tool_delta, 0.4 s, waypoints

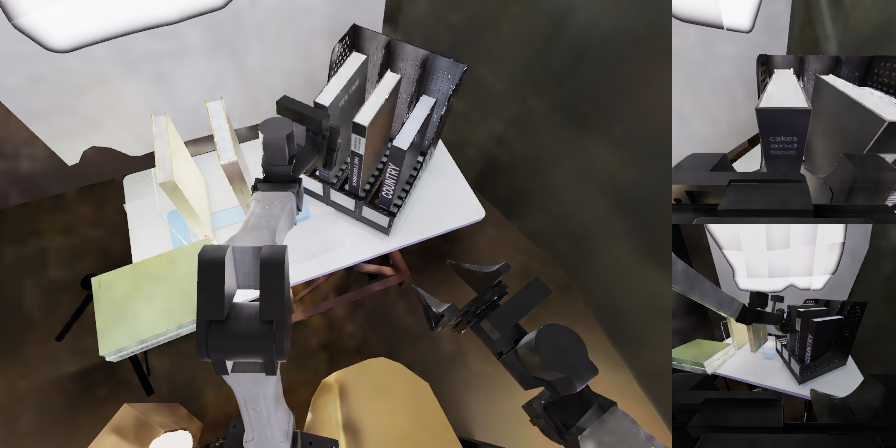R 165 579 184, -57 8 82, 82 0 57, 74. L -18 614 504, 48 22 85, 87 -1 -49, 52. Camera 744, 0 90 44, 100 0 0

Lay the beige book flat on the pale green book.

R500500500500500500500 L528514387502501501499
